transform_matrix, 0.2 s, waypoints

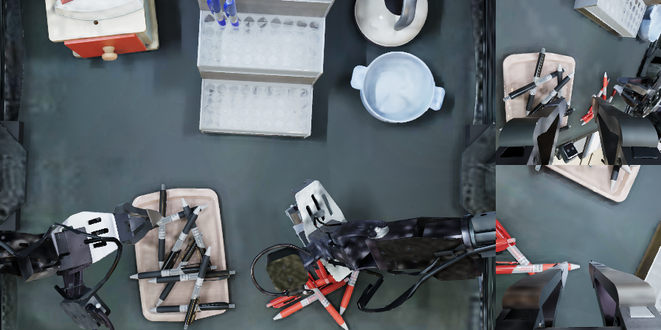R -67 -82 74, 7 45 -89, 86 43 28, 22. L -64 142 143, 10 -64 -76, 23 -73 64, 27. Camera 1 1 852, 2 -1 -100, 1 -100 1
right matrix: -0.508 0.858 0.071 -0.067 0.785 0.428 0.447 -0.082 0.353 0.283 -0.892 0.074; gripper: 0.022
left matrix: 0.969 0.229 0.097 -0.064 0.237 -0.730 -0.641 0.142 -0.076 0.644 -0.761 0.143; gripper: 0.027

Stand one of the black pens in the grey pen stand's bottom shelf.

right matrix: -0.647 0.760 0.060 -0.076 0.692 0.553 0.465 -0.072 0.321 0.342 -0.883 0.082
left matrix: 0.983 0.123 0.137 -0.105 0.179 -0.816 -0.549 0.127 0.045 0.564 -0.824 0.139
